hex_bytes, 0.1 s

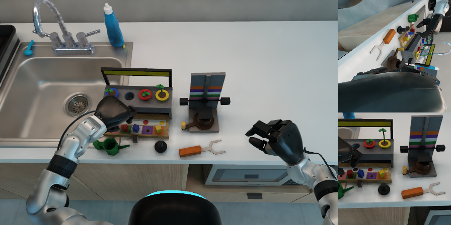R 204 599 280, -79 54 30, -47 -84 28, 23, tips -43 69 120, -38 99 115, -61 44 48. L -158 660 356, 12 99 0, 82 -10 57, 27, tips 39 69 122, 40 102 117, 60 45 47. Camera 722, -2 86 51, 100 2 0

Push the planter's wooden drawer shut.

800800800800800800B6280080080080080080080080080080280380B7F27FB7F4A84800800800800800800800800800
